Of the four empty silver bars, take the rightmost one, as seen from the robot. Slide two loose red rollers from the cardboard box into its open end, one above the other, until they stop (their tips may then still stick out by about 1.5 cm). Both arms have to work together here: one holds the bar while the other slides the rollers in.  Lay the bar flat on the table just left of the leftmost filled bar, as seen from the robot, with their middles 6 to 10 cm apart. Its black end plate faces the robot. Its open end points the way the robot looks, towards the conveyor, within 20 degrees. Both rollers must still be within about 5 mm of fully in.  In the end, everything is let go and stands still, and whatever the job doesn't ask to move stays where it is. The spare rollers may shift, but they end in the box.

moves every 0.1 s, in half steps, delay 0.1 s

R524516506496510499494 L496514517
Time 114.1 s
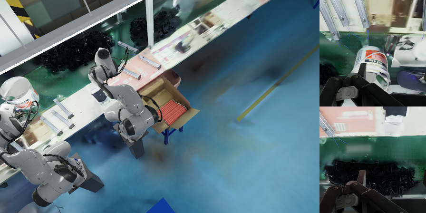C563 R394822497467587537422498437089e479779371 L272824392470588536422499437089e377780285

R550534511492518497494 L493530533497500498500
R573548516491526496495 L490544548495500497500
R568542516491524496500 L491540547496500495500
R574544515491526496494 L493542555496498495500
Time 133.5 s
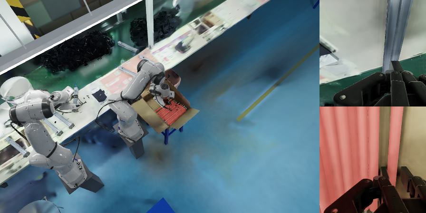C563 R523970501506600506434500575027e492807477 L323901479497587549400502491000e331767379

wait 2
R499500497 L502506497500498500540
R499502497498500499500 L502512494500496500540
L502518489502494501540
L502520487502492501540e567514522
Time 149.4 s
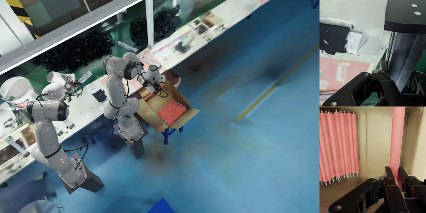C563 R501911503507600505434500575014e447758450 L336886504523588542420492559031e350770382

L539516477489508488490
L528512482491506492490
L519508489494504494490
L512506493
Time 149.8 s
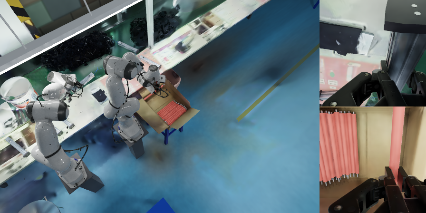C563 R501911503507600505434500575014e447758450 L341887501528588538422498562031e350770382

L504504498
hold
hold
hold
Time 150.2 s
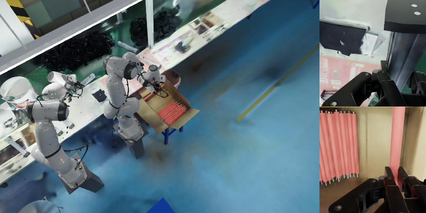C563 R501911503507600505434500575014e447758449 L342888501530588536422500563031e350770382

R468466508
R440430516
R400410533e589468312
R360402543503502507490e594476301
R376418534505504508490e581484331
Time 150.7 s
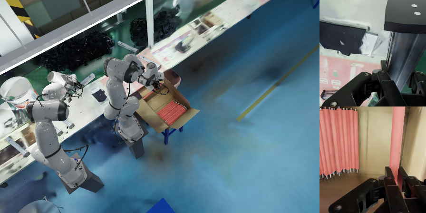C563 R498906506510599504431504573014e450756441 L342888501530588536422500563031e350770382

R383426536505504508490e562492368
R397440538503504507490
R407456537499504504490
R431474525
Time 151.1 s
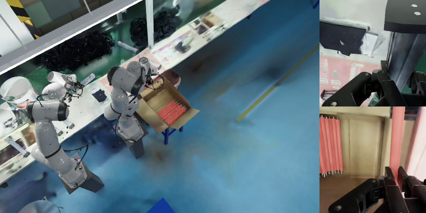C563 R481895512506599508430498572014e458754423 L342888501530588536422500563031e350770382

R433480526494502498490
R433480530494502498490
R426476537492500497490
R440480533492502497490
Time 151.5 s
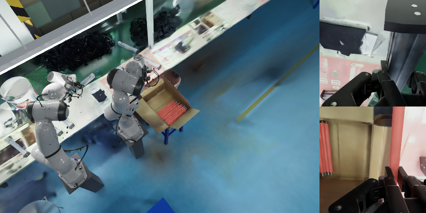C563 R470892516505599509429497570014e458754421 L342888501530588536422500563031e350770382

R437478535492502497490
R431478536493504500490
R422474540493504500490
R436480532493504500490
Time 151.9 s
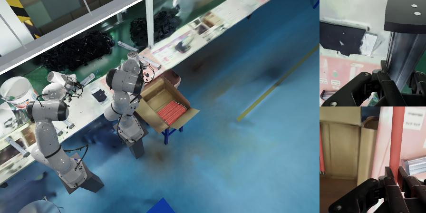C563 R461888522505599510427497568014e457753422 L342888501529588536422500563031e350770382

R435480534492502497490
R431482536492502497490
R421480541492502497490
R434486536491504496490
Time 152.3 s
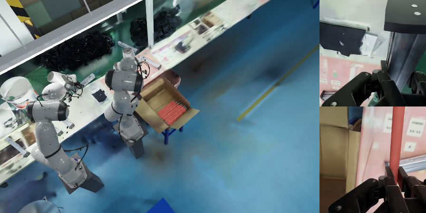C563 R449883527504599511425496566014e455753423 L342888501529588536422500563031e350770382

R433488537491504496490
R430488538491504496490
R419486543491502496490
R433492533492504495490
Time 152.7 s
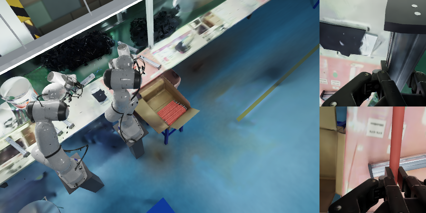C563 R441880532503599511424495565014e453753426 L342888501529588536422500563031e350770382

R429494532492504495490
R423496531492502495490
R410494532491502496490
R428498527492504495490
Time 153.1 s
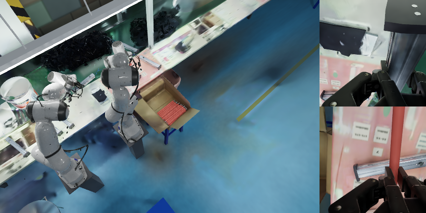C563 R431877536503599511423495564014e449753429 L342888501530588536422500563031e350770382

R423500524490504493490
R416502522489504495490
R404500523491504496490
R423504519491504496490
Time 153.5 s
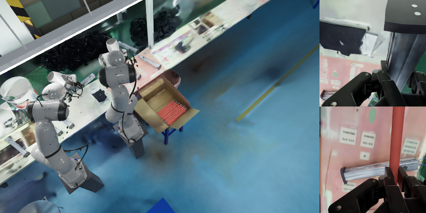C563 R420875539503599510422496562014e445753432 L342888501530588536422500563031e350770382

R419506514492506495490
R414510511491506496490
R400508511491506496490
R418510509491506496490
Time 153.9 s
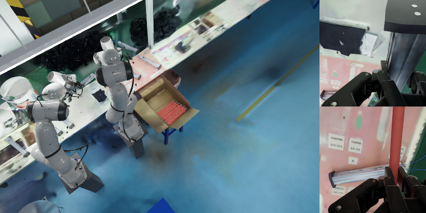C563 R410874541503599510422496562014e440753435 L342888501529588536422500563031e350770382

R413512505491506496490
R408514502491506496490
R395516501491506496490
R412516500491506496490
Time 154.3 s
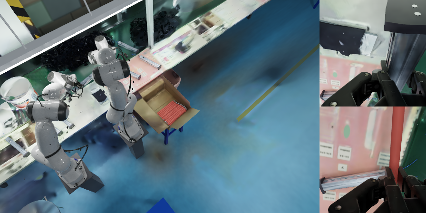C563 R399873542502600509421496562014e435754438 L342888501529588536422500563031e350770382

R408518498491506496490
R406518498491506496490
R398518496491506496490
R410518496491506496490
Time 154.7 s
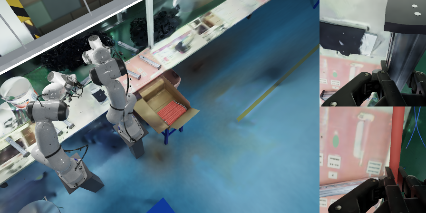C563 R386873543502600508421496562014e429755440 L342888501529588536422500563031e350770382

R415520495491506496490
R425520494493506496490
R432520494493506496490
R438518493492506497490
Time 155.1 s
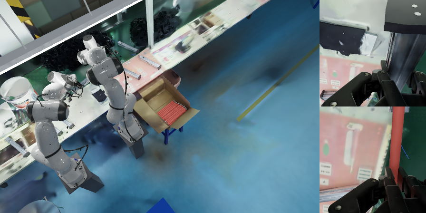C563 R377873543502600508421496562014e425757442 L342888501529588536422500563031e350770382

R443518492491506496490
R451518492491506496490
R454518489491506496490
R456520491492506497490
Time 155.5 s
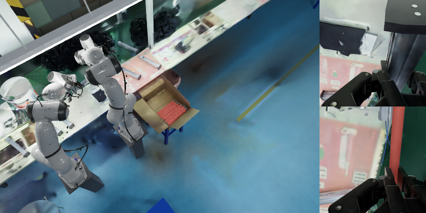C563 R372873543502600508421496562014e422757443 L342888501529588536422500563031e350770382

R457520489492504497490
R457520489492504497490
R460520488492506497490
R465520487491506496490
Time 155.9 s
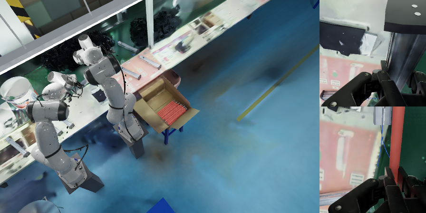C563 R369873543501600508421496561014e421758443 L342888501529588536422500563031e350770382

R473520487492506495490
R474518488493506496490
R474518488493506496490
R477518487493506496490
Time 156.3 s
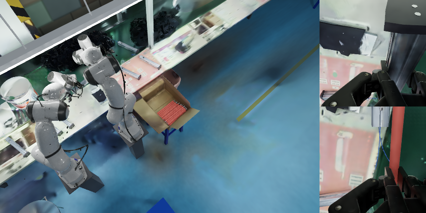C563 R368873543502600507421497562014e420758444 L342888501529588536422500563031e350770382

R478516490492504497490
R486514496
R494508501
hold
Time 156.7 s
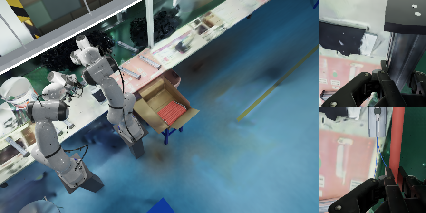C563 R365876541503600504422500563014e417760445 L342888501529588536422500563031e350770382

R506496502
R506494499
R504494498
R501496496
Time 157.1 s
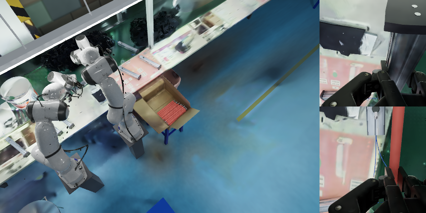C563 R366876542504600504423500564014e416760445 L342888501529588536422500563031e350770382

R502496494
R500496493
R502496494
R502496494
R501498496
R502500497
R502502497
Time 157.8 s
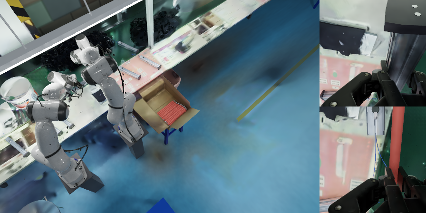C563 R365875542503600504423500564014e417760445 L342888501529588536422500563031e350770382

R502504497
R502502497
hold
hold
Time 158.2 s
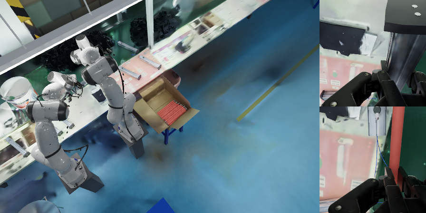C563 R366876542503600503423500564014e417760445 L342888501529588536422500563031e350770382

hold
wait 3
R526506515500506500490
R554508528499512502490
R559510531499512502490
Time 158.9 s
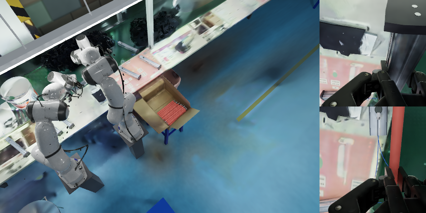C563 R367876542503600503423501564014e417760445 L342888501529588536422500563031e350770382

R570510539498514503490
R575512542497516505490
R563512536497514505490
R568514539498516503490
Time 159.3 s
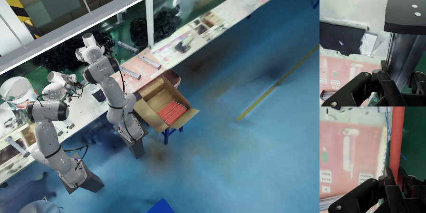C563 R377876546502600501428501569014e419760446 L342888501529588536422500563031e350770382

R573516542496516502490
R561516538496514502490
R563528536496516502490
R557538533497518501490
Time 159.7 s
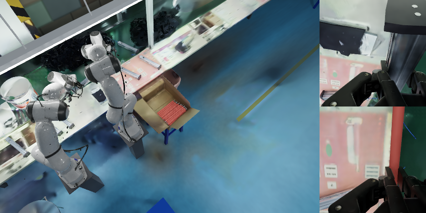C563 R387877550499600500433500575014e421760448 L342888501529588536422500563031e350770382

R542536527498514499490
R532546521499512497490
R523550515501512498490
R520552513501512498490
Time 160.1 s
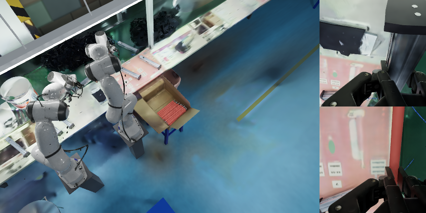C563 R394881552499600498439501579014e421761451 L342888501529588536422500563031e350770382

R516542513501510498490
R511538512501510498490
R505532510501510498490
R503532509504508498490
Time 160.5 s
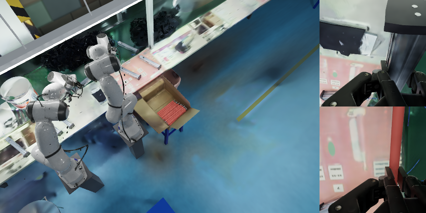C563 R395886551499600497441502581014e419762452 L342888501529588536422500563031e350770382

R502528511504508498490
R497526508504508498490
R491524506501508498490
R485522505501506498490
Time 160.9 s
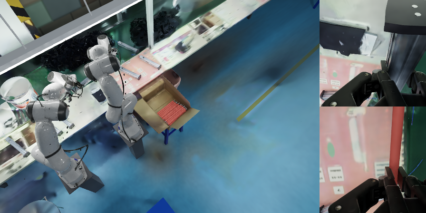C563 R396889550499600497442502582014e419762453 L342888501529588536422500563031e350770382

R485520505501506498490
R490518508504506498490
R493516510504506498490
R495514511504506498490
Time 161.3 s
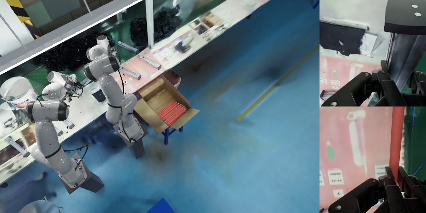C563 R395890550499600497442502582014e418763453 L342888501529588536422500563031e350770382

R495512511502506497490
R495512511501506498490
R496510509
R498508511
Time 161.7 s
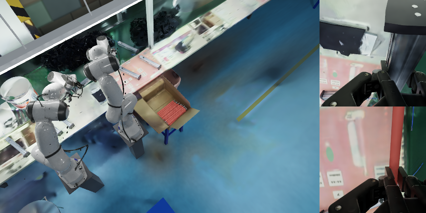C563 R394891550499600497444502583014e418763453 L342888501529588536422500563031e350770382

R499504509
R499500509
R500498507
R501496506
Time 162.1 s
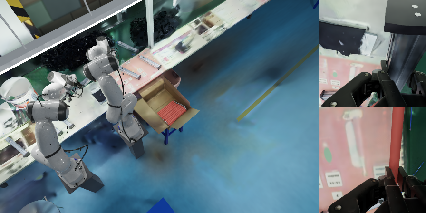C563 R394892551500600498444502583014e417763454 L342888501529588536422500563031e350770382

hold
hold
R502500497
R501500496
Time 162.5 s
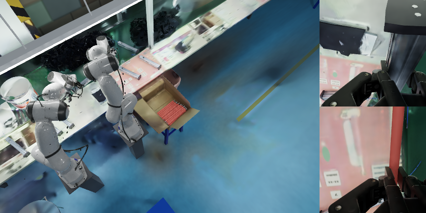C563 R394892552499600498445501583014e417764454 L342888501529588536422500563031e350770382

R501500496
R501500496
R501500496
R501500496
hold
R498498492
